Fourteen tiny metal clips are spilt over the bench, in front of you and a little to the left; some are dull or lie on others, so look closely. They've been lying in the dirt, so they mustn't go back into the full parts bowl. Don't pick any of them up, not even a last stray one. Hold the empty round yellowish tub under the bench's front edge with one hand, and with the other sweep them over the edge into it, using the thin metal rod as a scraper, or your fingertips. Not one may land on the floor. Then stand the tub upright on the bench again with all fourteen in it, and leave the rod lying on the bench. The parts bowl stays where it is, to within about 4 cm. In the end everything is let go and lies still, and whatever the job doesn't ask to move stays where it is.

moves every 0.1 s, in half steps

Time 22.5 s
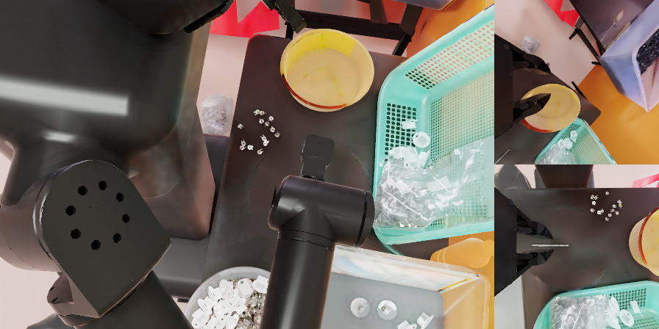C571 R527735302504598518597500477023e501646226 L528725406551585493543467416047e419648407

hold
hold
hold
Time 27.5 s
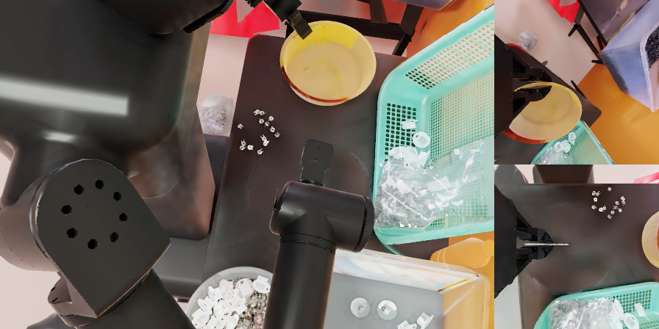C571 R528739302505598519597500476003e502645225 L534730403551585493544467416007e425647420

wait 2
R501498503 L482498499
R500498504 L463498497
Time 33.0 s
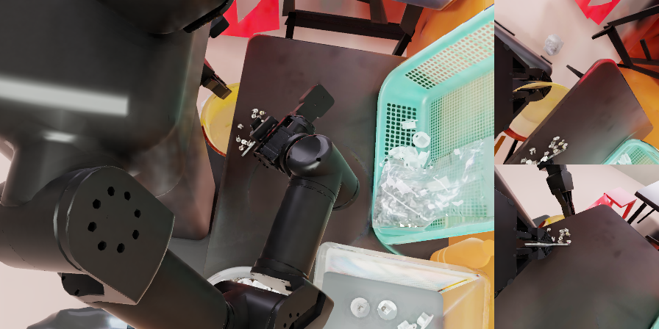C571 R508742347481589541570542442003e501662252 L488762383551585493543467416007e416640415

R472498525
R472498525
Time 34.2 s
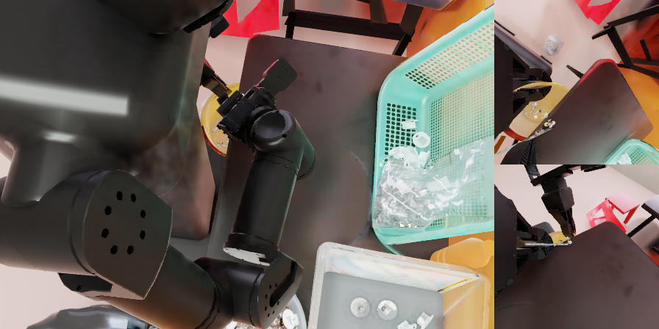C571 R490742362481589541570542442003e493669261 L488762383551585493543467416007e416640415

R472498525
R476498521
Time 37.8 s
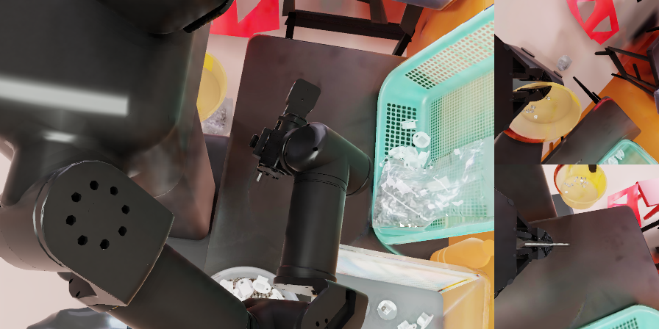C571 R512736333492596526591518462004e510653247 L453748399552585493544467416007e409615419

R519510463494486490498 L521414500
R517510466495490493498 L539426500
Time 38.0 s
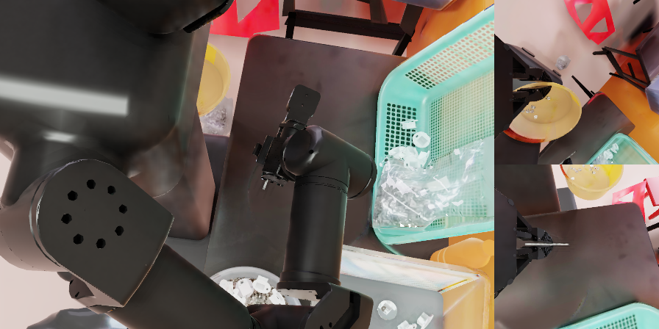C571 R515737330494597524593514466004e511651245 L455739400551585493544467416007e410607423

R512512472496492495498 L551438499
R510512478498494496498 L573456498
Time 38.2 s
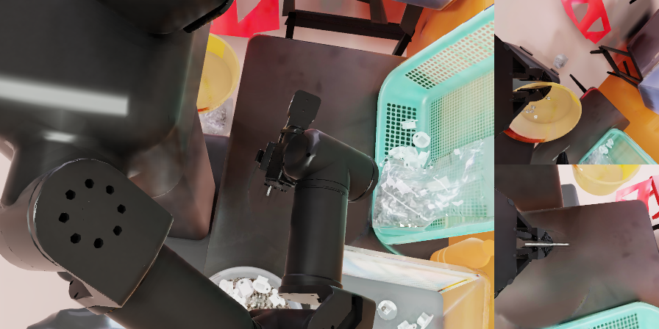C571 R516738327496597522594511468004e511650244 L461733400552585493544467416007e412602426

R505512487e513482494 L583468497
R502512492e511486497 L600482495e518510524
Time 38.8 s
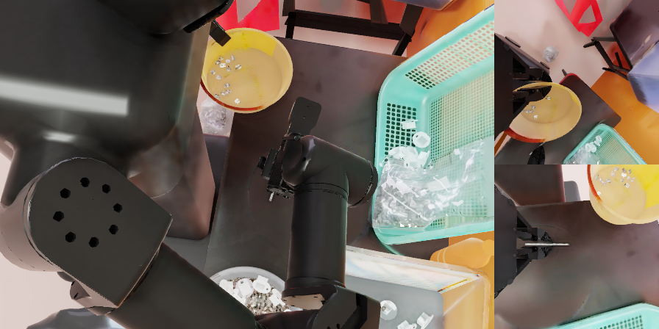C571 R518742325496597522595511469004e513648243 L492730399550586493544467417007e421609436

R498506499 L618500496
R498504499 L610502494
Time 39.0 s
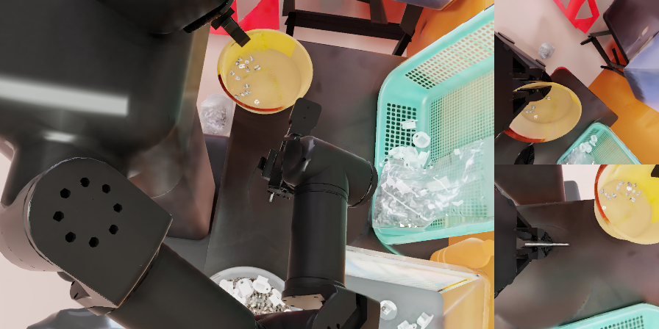C571 R518742324496597522595511469004e513648243 L502730399550586493544467417007e424615439

L602506494e528566507
L576514496e520560498
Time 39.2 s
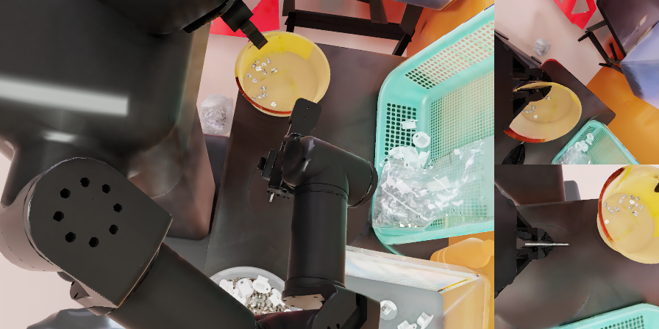C571 R518742324496598522595511469004e513648243 L509731398550586492544467416007e427620440

L558520499
L532522497
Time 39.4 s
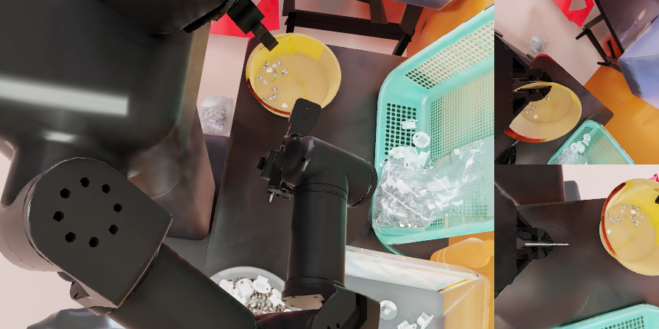C571 R517742324496597522595511469004e513648243 L516733398552585493543467416007e429626439

L517520498
L504516500
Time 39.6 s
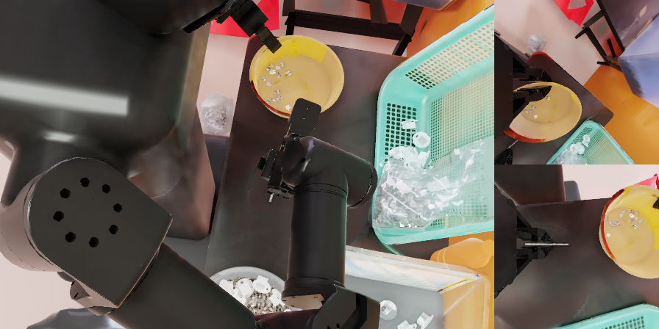C571 R517742324496597522595511469004e513648243 L517735398552585493543467416007e430628439

L500512500
L500506500
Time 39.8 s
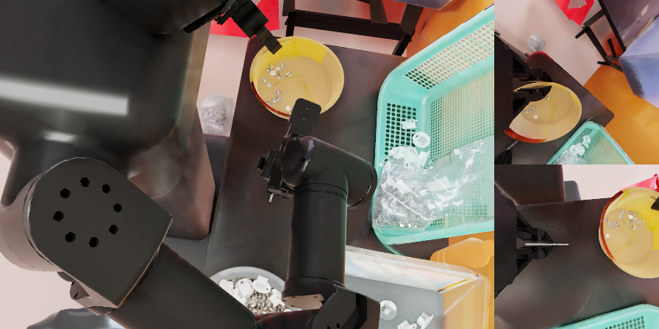C571 R517742324496597522595511469004e513648243 L517736398552585493543467416007e430629439

hold
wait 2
R500500500498498499519 L499502502501500498540
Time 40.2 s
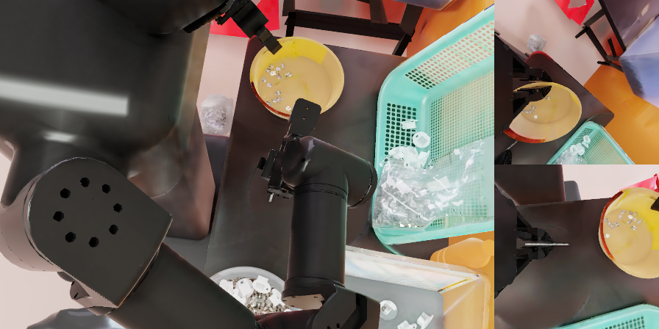C571 R517742324496598522595511470004e513648243 L517736398552585493543467416009e430629439

R500500500498498499519 L499502502501500498540
R500500500500500500516 L498500499500500500534
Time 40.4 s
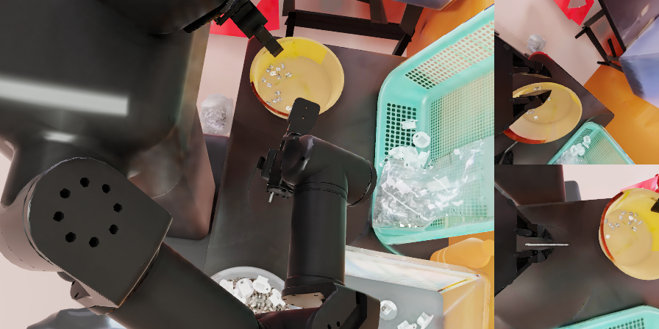C571 R517742324496598522595511470017e513648243 L517736398552585493543467416035e430629438

R500500500500500500507 L501500498500500500516
L501500498500500500505
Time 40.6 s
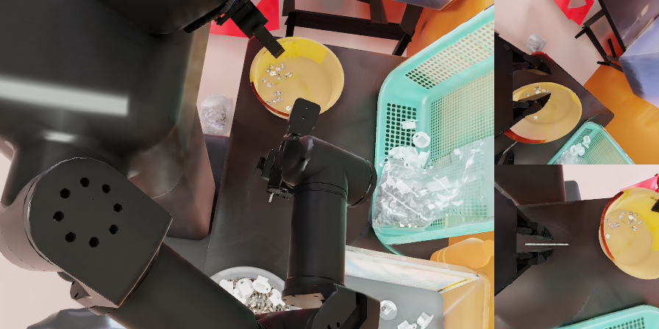C571 R517742324496598522595511470021e513648243 L517736398552585493543467416044e430629438

hold
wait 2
R500476500 L492482502
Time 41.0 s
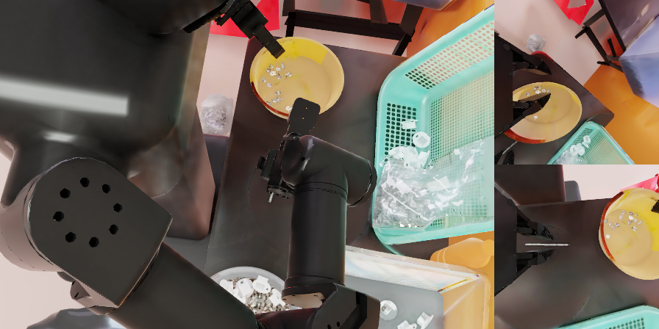C571 R517742324496598521595511470021e513647243 L517736398552585493543467416045e430628438

R500452500 L485464503
R507414504 L472438505
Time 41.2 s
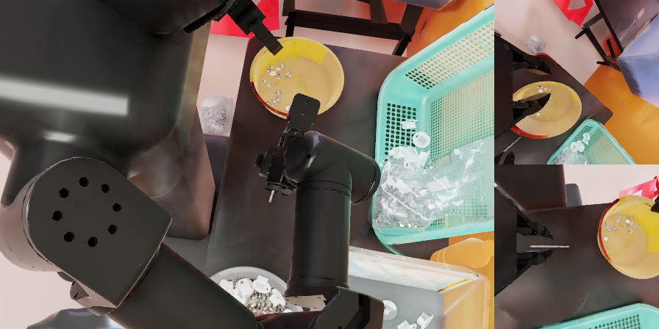C571 R516736324495598521595511470021e514646242 L515731398552585493543466416045e428624439

R508392502 L464420507
R511404504 L466430506
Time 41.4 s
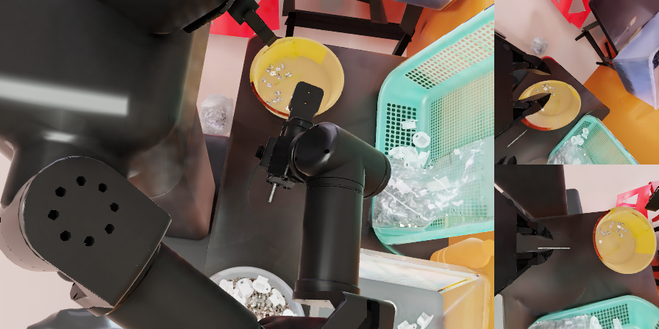C571 R516725324495598521595511470021e515643241 L512723398552585493543466416045e426616440

R510430503 L475448504
R504464500e517468494 L487472502
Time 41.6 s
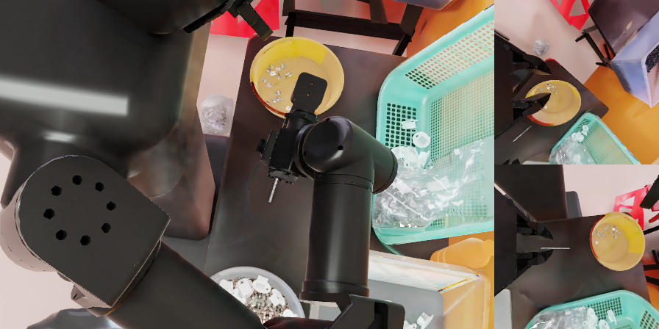C571 R516720324495598521595511470021e516641241 L510720398552585493543467416045e425611440

R507488500e512478495 L496490502
R502500497
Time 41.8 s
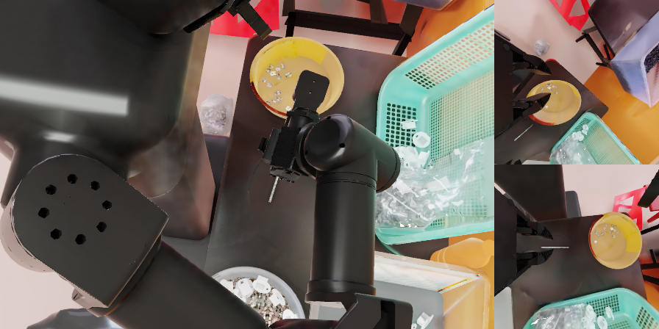C571 R517719325496598521595510470021e518639240 L509718398552585493543467416045e425609440

Le492502493
Le492502493
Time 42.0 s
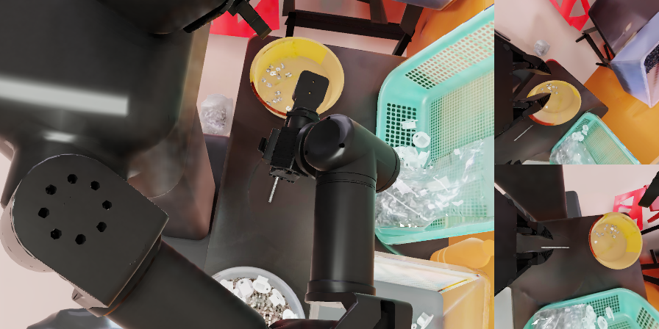C571 R517719324496598521595511470021e518639240 L509719399552585493543467416045e425609440

hold
hold
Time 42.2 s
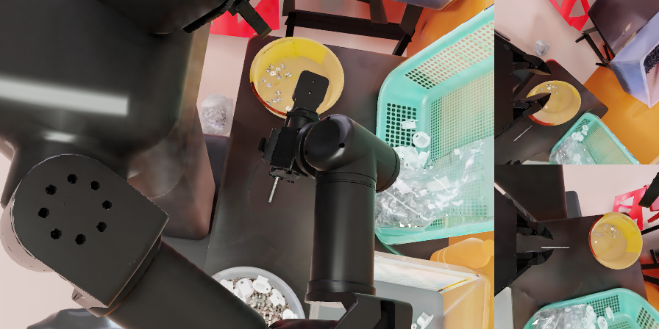C571 R517719324496598521595511470021e518639240 L509718399552585493543467416045e424609439

hold
hold
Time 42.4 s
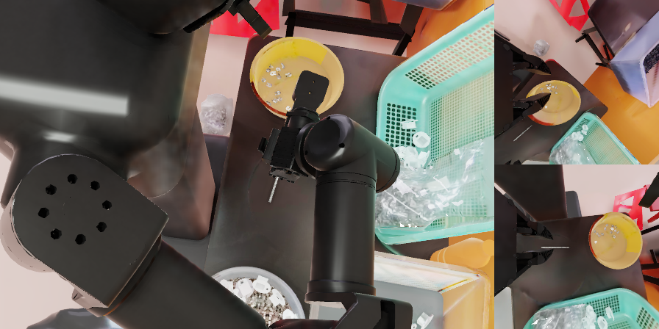C571 R517719324496598521595511470021e518639240 L509718399552585493543467416045e424609439

hold
hold
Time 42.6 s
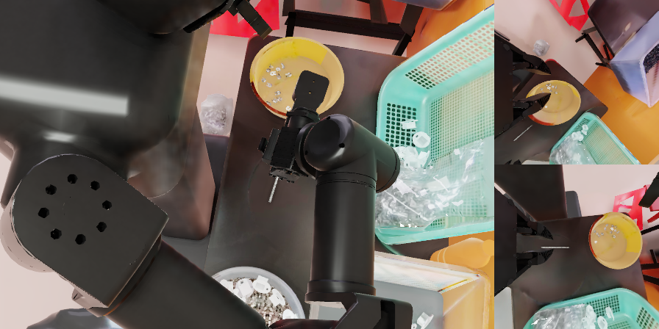C571 R517719324496598521595511470021e518639240 L509718399552585493543467416045e424609439

hold
hold
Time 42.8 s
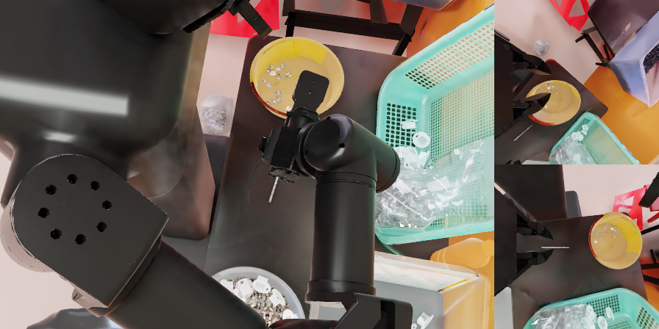C571 R517719324496598521595511470021e518639240 L509718399552585493543467416045e424609439

hold
hold
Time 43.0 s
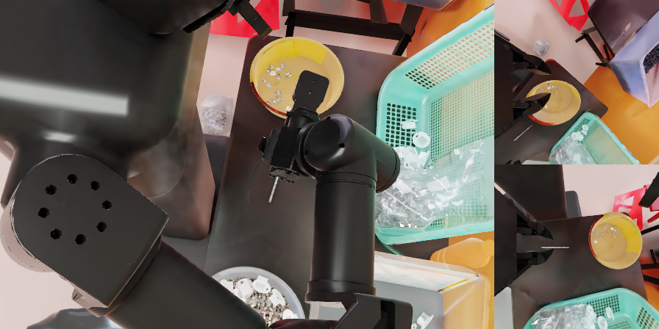C571 R517719324496598521595511470021e518639240 L509718399552585493543467416045e424609439

hold
hold
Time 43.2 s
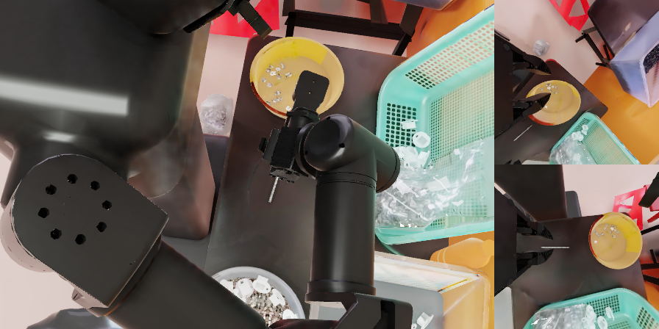C571 R517719324496598521595511470021e518639240 L509718399552585493543467416045e424609439

done
